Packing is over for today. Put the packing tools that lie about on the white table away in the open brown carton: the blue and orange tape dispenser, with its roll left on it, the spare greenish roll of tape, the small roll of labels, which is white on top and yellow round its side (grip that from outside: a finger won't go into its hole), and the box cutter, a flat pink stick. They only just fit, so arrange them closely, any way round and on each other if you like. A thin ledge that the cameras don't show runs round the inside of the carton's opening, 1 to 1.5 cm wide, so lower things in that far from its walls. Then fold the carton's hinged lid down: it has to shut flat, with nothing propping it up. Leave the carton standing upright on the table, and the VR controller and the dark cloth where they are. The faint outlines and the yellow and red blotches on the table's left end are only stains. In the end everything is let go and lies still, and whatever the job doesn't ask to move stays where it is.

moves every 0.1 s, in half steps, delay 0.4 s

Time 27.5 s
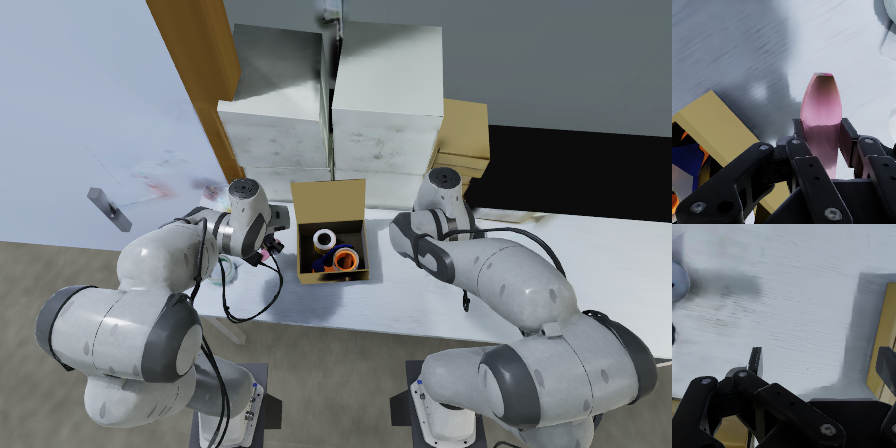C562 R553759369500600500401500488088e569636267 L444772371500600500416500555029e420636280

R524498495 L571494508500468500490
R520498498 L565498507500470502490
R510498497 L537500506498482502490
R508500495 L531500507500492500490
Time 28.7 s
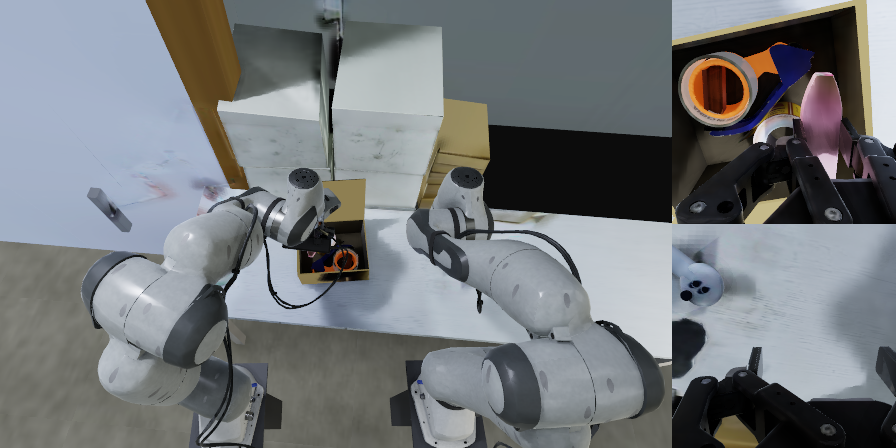C562 R564759369500600500401500488088e570636265 L477769375501600500401501513029e428637289

L512504503
L510502503
L504500502
hold
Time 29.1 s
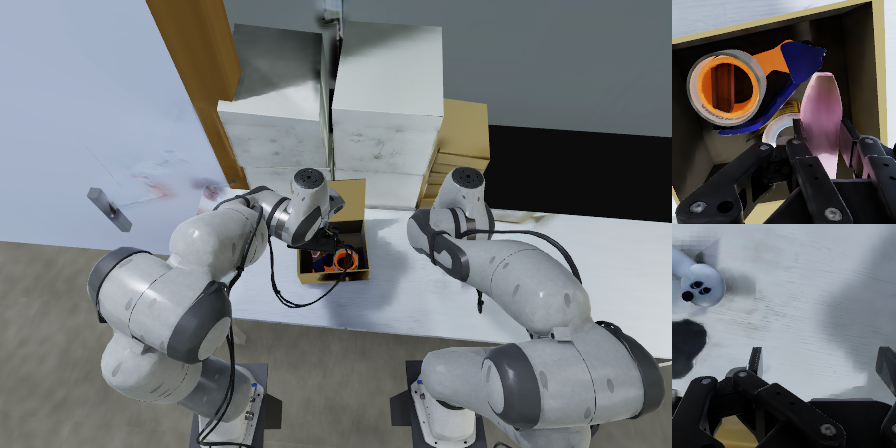C562 R565759369500600500401500488088e570636265 L480770376501600500401501513029e430638291

hold
hold
L498506500
L498514500
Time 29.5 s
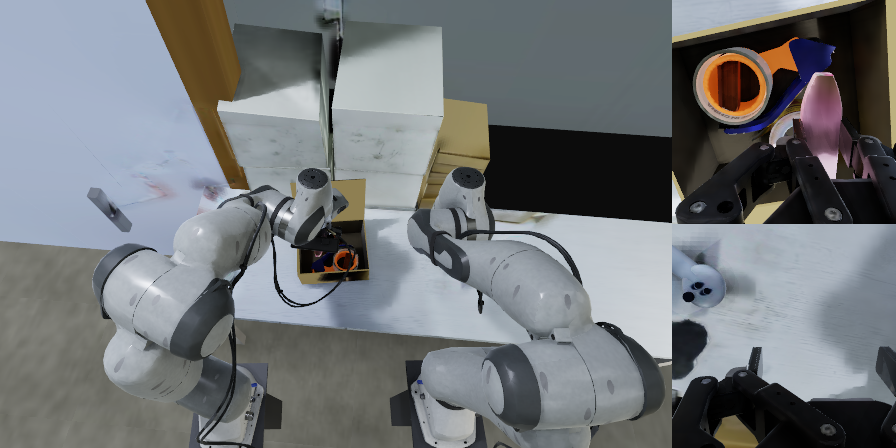C562 R565759369500600500401500488088e570636264 L482770376501600500401501513030e430638293

L500536500
L500548500
L498546502
L498532502
L498522502
L500516500
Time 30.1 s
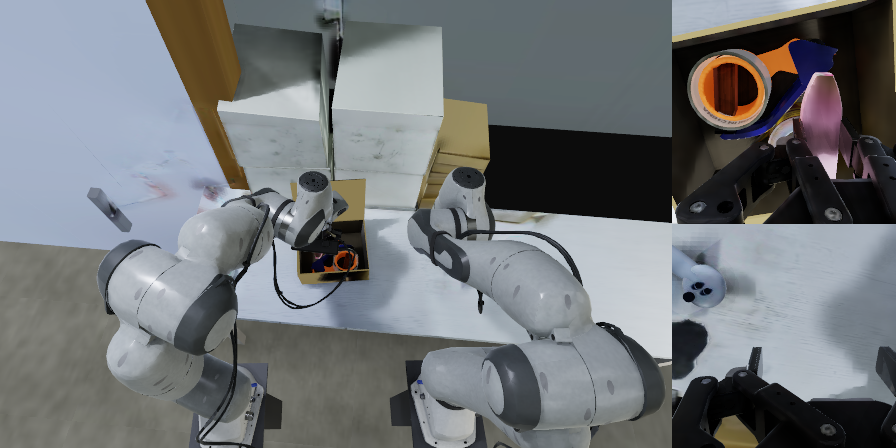C562 R565759369500600500401500488088e570636264 L482775376500600499401500513030e431639295

L500514502
L498512502
L498514500
L498516500
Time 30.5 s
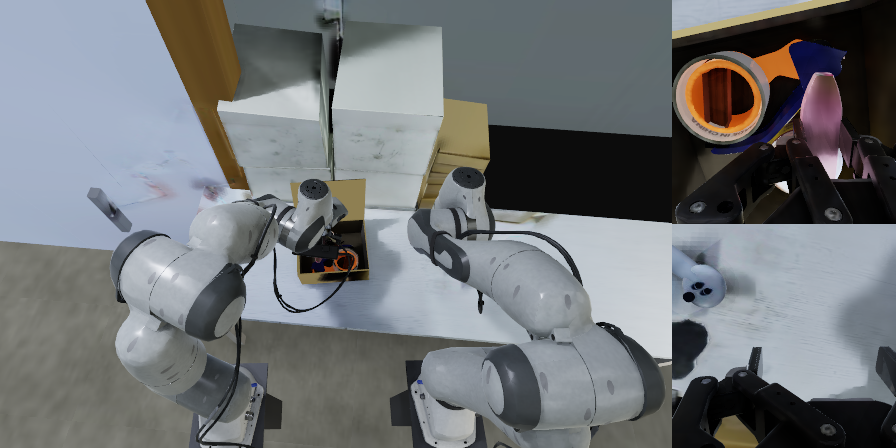C562 R565759369500600500401500488088e570636264 L482782376500600500401501513030e433641300

L500514500
L500512502
L498508502500500500514
L498504502500500500511
